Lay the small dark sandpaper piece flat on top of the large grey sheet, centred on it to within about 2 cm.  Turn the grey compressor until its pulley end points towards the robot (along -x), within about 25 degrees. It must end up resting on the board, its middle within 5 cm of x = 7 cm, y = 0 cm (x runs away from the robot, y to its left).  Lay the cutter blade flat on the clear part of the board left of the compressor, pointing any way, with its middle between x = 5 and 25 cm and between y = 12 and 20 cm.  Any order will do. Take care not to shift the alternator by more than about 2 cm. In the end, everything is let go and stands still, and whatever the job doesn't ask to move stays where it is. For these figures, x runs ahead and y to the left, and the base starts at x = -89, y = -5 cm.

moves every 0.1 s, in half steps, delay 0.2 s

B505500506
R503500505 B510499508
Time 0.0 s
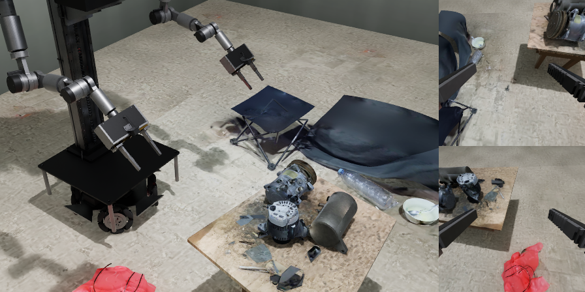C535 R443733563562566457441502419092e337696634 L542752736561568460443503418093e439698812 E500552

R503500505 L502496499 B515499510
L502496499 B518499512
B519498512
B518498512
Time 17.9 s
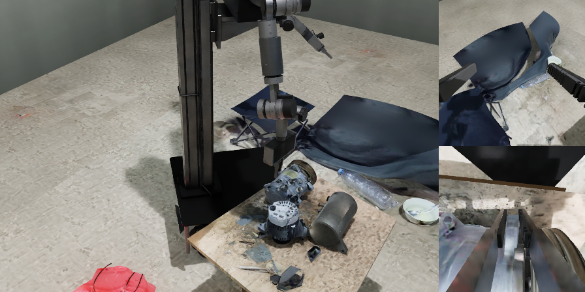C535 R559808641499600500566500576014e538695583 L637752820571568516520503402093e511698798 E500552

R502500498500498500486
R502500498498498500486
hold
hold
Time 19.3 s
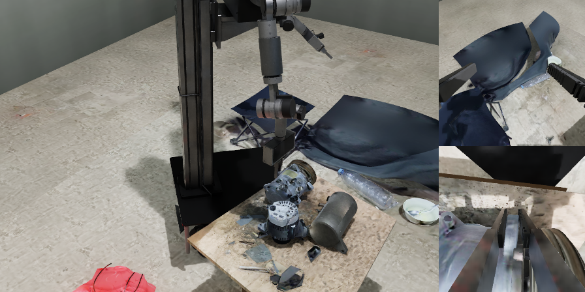C535 R558809641502600497564501577015e537696585 L638752820571568516520503402093e511698798 E500552

R471496504502482502490
R471498492502472500490e482492490
R470498484500466500490e479490484
R471498482500466500490
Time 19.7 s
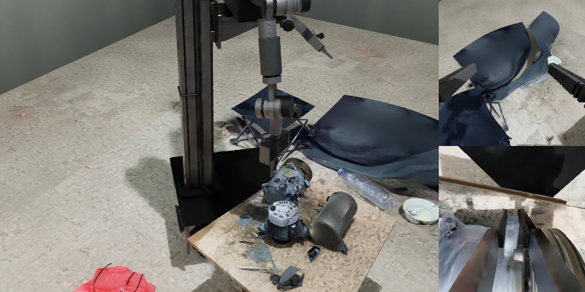C535 R553808642501600499554501584014e535695584 L637752820571568516520503402093e511698798 E500552

R475498481500472502490
R481500484500478502490
R490500490500488500490e478494498
R492498490500488500490e474492499
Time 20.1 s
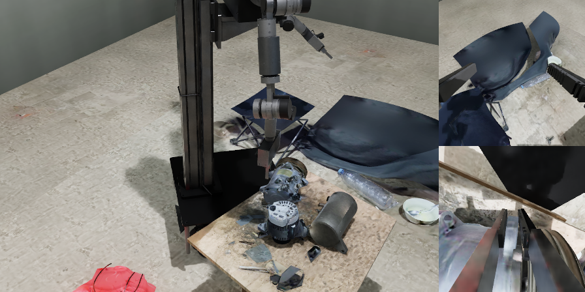C535 R548808639501600499535501594014e533694581 L637752820571568516520503402093e511698798 E500552

R490500490500488502490
R492500490500488502490
R492498490500488500490
R492498490500488500490e484494497
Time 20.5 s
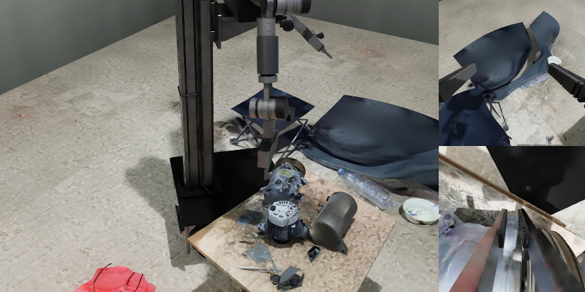C535 R546808638501600499528500596014e530693580 L637752820571568516520503402093e511698798 E500552

R491500492500488500490e482494500
R491500492498490500490
R495500495498494502490
R496500497
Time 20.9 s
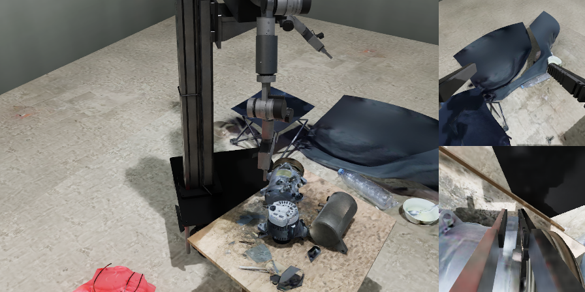C535 R545808636501600499521500598014e529692579 L637752820571568516520503402093e511698798 E500552

hold
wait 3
R498498500500498500514
R498498500500498500513
R498500500500500500509
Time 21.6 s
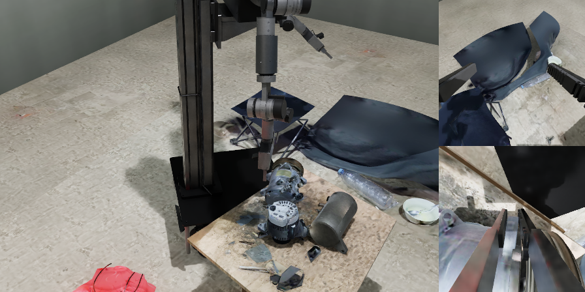C535 R545808636501600499519501598016e529692579 L637752820571568516520503402093e511698798 E500552

hold
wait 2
R508500500500506500500
R511500498500510500500
R511502496500508500500
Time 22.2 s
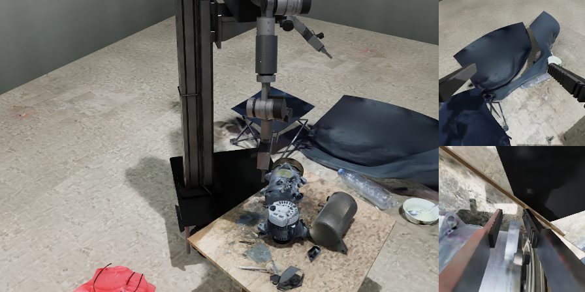C535 R544808636500600499521501598026e529692579 L637752820571568516520503402093e511698798 E500552

R511502498500508500500
R511502498500508498500
R509500498500508498500
R506500499
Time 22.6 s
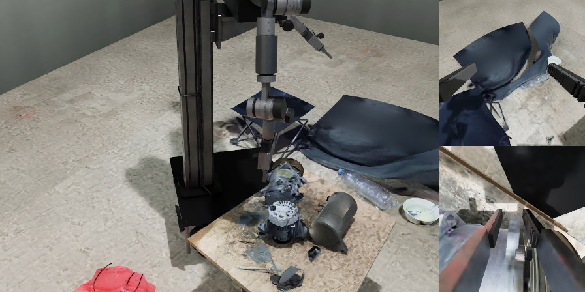C535 R546808636500600499526501596026e529692579 L637752820571568516520503402093e511698798 E500552

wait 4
R504500499
R508500500
R506498499
R504498499
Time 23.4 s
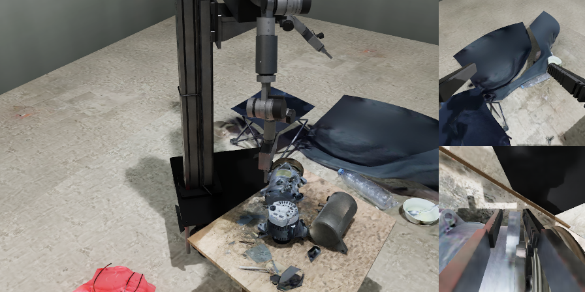C535 R547808636500600499528501596026e529692579 L637752820571568516520503402093e511698798 E500552

hold
hold
hold
R500500500500500500474
R500500500500500500474
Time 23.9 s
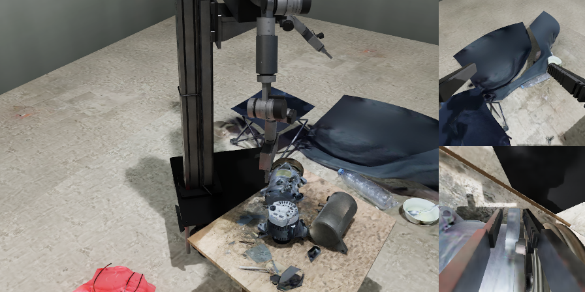C535 R548808635500600499528501596026e529692579 L637752820571568516520503402093e511698798 E500552

R500500502502500500484
R500500500500500500486
R500498500500500500486
R500498500500500500486
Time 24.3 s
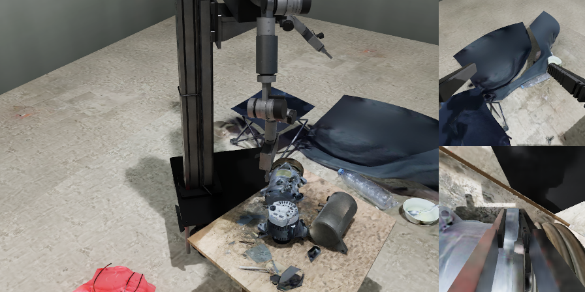C535 R548808636500600500528500596015e529692579 L637752820571568516520503402093e511698798 E500552

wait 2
R491498502
R483498505
R477498504
R474496507500498502490
R476496495500486502490
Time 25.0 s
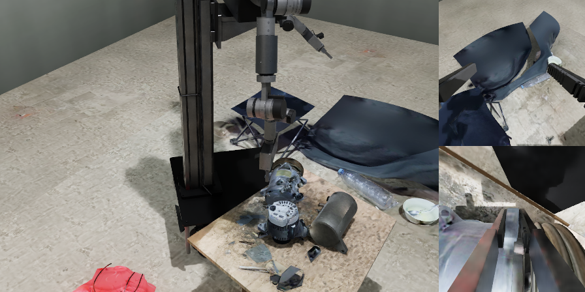C535 R548808636502600499527501596015e529692578 L637752820571568516520503402093e511698798 E500552

R477498483500478502490
R483498474500470502490
R490498469500466500490
R492500468500464500490e497486475
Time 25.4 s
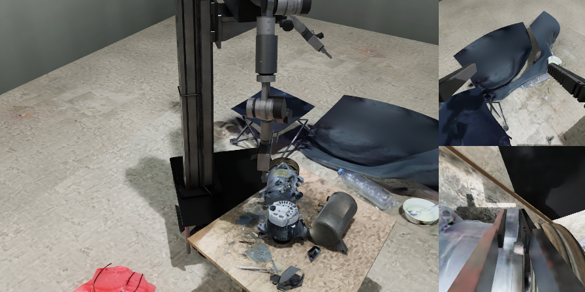C535 R543808633501600499510500599015e529691575 L637752821571568517520503402093e511698798 E500552

R495500464500464500490e493486476
R499498465500464500490
R501500465498464500490
R503500466498464500490
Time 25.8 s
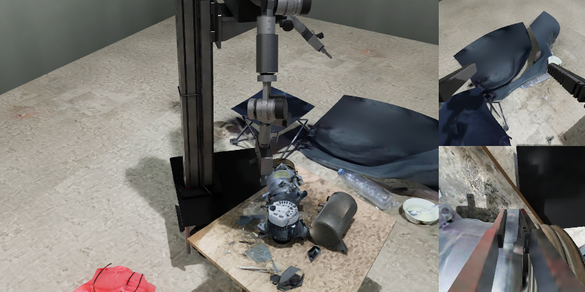C535 R542808626501600500483500599015e530688570 L637752821571568516520503402093e511698798 E500552

R507500467500462500490e498486479
R511500467500462500490e493486482
R509498467500464502490
R513498466498464500490
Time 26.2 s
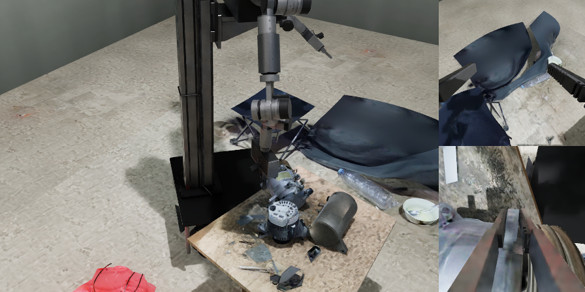C535 R542808620501600500461500592015e532686565 L637752820571568516520503402093e511698798 E500552

R515500466498464500490e516490479
R518500471500464500490
R517500475500464500490
R511500484500478500490
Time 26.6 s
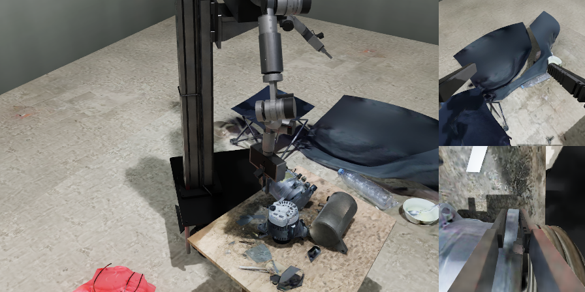C535 R544808614500600500438500578015e535684561 L637752820571568516520503402093e511698798 E500552

R513500486500482500490
R513498488500480500490
R513498486498480500490
R511500488498484500490
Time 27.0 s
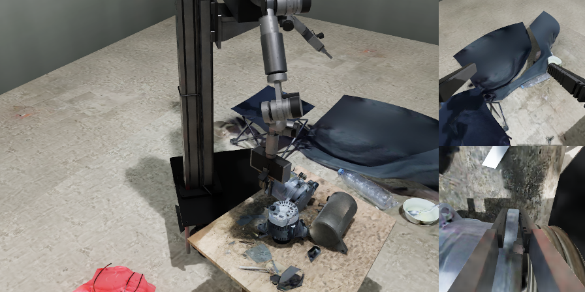C535 R547808610500600500425500566015e539683558 L637752820571568516520503402093e511698798 E500552

R507500493500490498490
R507500495500492498490
R509500494500492500490
R510500492500492500490
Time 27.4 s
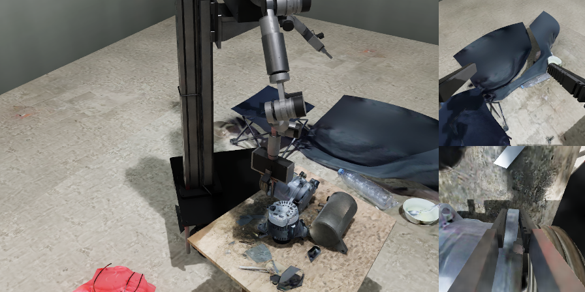C535 R548808609500600500422500562015e541683557 L637752820571568516520503402093e511698798 E500552

R509498494500492500490
R507498497
R505500497
hold
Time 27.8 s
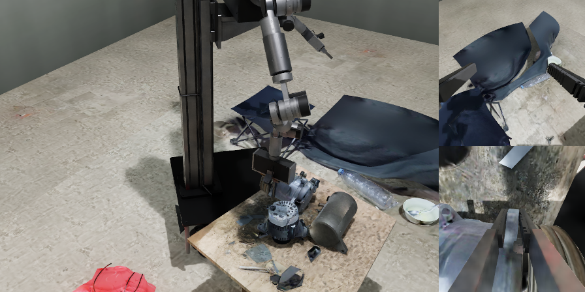C535 R549808608499600500418500558015e543682556 L638752820571568516520503402093e511698798 E500552

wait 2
R502498500500500498521
R502498500500500498521
R504500499500500500516
hold
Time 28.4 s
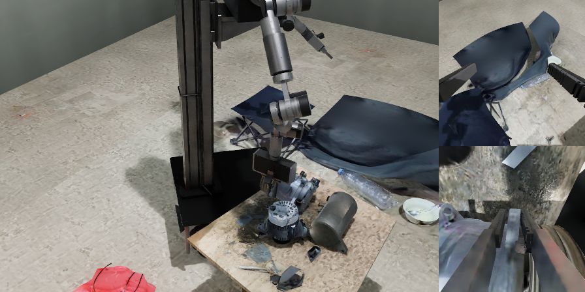C535 R550808608501600500418501557031e544682556 L638752820571568516520503402093e511698798 E500552

hold
hold
hold
R492494490
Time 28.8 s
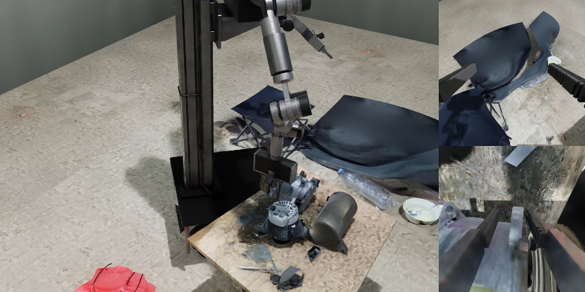C535 R551807607501600500418501558035e544681555 L638752820571568516520503402093e511698798 E500552

R485490481
R477488473
R471486472498504500500
R466490475498518500500
R467496483500530500500
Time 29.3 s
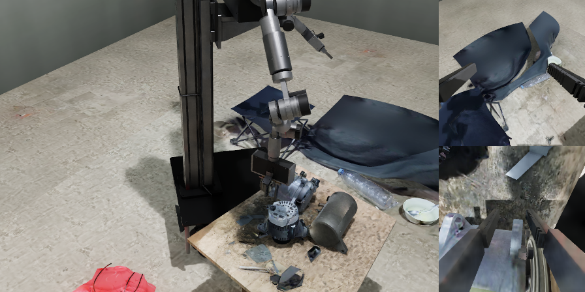C535 R546805602501600499419501558035e541679553 L638752820571568516520503402093e511698798 E500552

R463500489500532500500
R461502492500532500500
R461502490500532500500e446488506
R463500493500534500500e442486507
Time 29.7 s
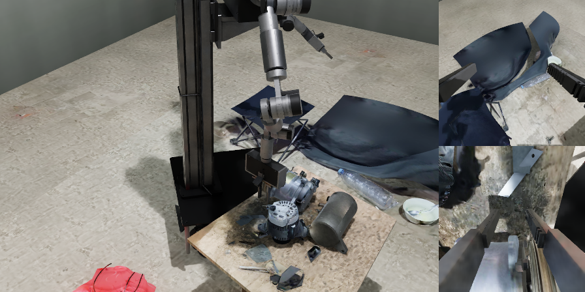C535 R538805600501600499437502578035e532676552 L638752820571568516520503402093e511698798 E500552

R461500492500534500500
R459502492502534502500
R461502492502534502500
R463502491500532500500e457488510
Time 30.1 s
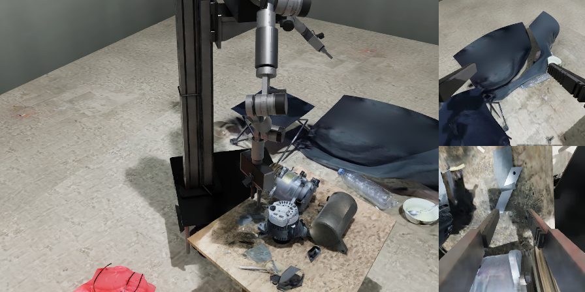C535 R531805598501600499457501590035e523674553 L638752820571568516520503402093e511698798 E500552

R463510489500532500500
R469516490500534500500
R482520488500522500500
R494522489500510500500
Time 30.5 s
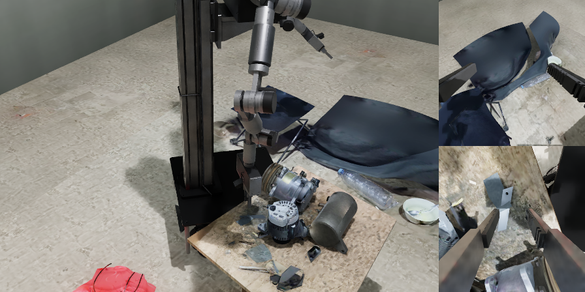C535 R523808595500600499482501598035e517673555 L637752820571568516520503402093e511698798 E500552

R500520492500508500500
R501518494500506500500
R501514496
R499510496500504500500
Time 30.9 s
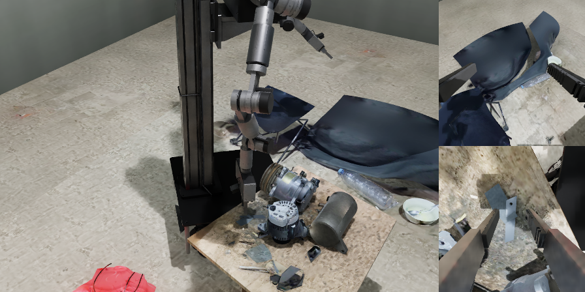C535 R523812593500600499487501599035e516674557 L637752820571568516520503402093e511698798 E500552

R499508496
R500508498500504500500
R500508498
R500508498500504500500
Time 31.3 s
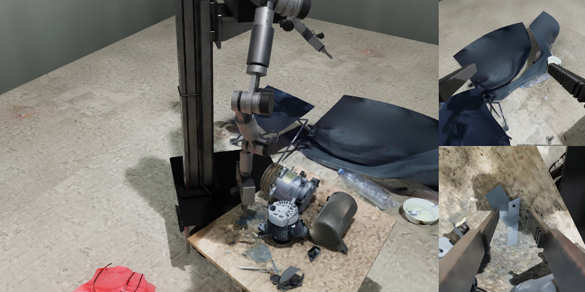C535 R522815592500600499490501599035e516675558 L637752820571568516520503402093e511698798 E500552

R500506498
hold
hold
hold
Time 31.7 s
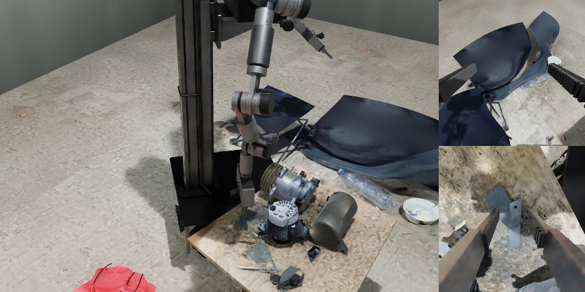C535 R523816592500600499491501600035e516676559 L637752820571568516520503402093e511698798 E500552

hold
R500504500
R500508502
R501512504
R501512504500502500500
R501508504
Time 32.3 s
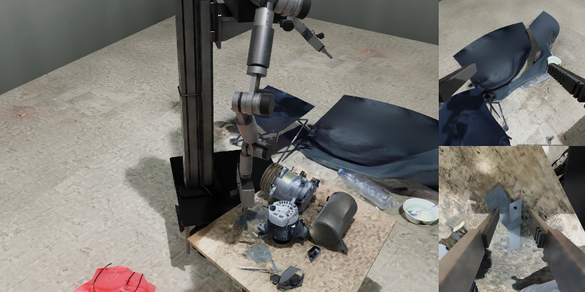C535 R523818592500600498492502600035e517677560 L637752820571568516520503402093e511698798 E500552

R502508502
R502508502
R501508504
R502506502
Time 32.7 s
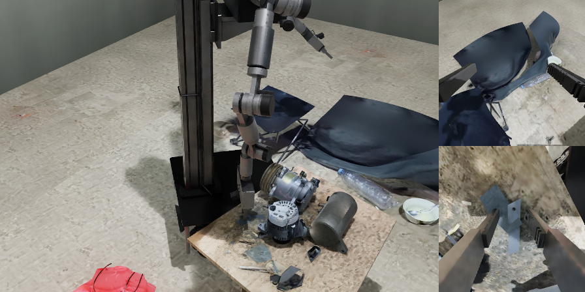C535 R523820593500600498492502600035e517678561 L637752820571568516520503402093e511698798 E500552

R500506500
hold
hold
hold
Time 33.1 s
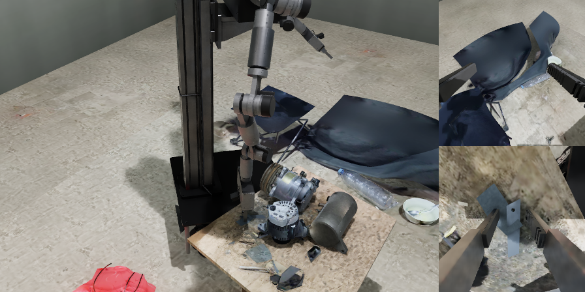C535 R523821593500600498493502600035e518679562 L637752820571568516520503402093e511698798 E500552

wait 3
R500500500500502500495
R502500502500502500495
R500500500500500500493
R500500500500500500493
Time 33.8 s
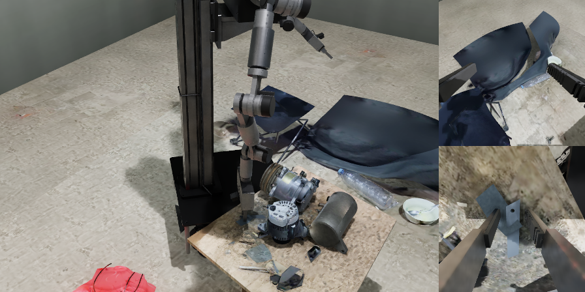C535 R523821593500600499493501600030e518679562 L637752820571568516520503402093e511698798 E500552

R500500500500500500493
R500498500500500500493
R500498500500500500493
R500500500500500500493
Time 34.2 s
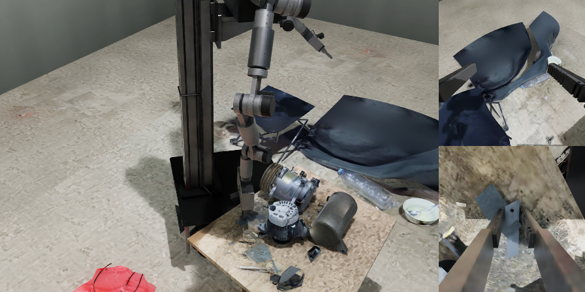C535 R523821593500600499493501600018e518679562 L637752820571568516520503402093e511698798 E500552

R500500498500500500493
R500500498500500500494
R500498500500500500495
R500498500500500500506
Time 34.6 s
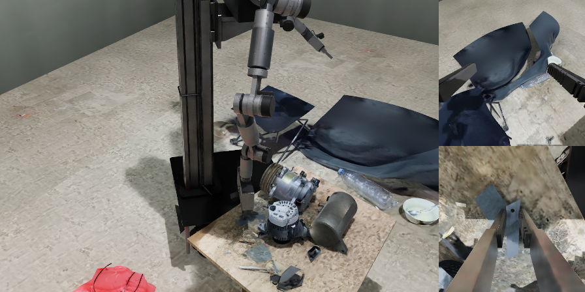C535 R523821593500600499493501600016e518679562 L637752820571568516520503402093e511698798 E500552

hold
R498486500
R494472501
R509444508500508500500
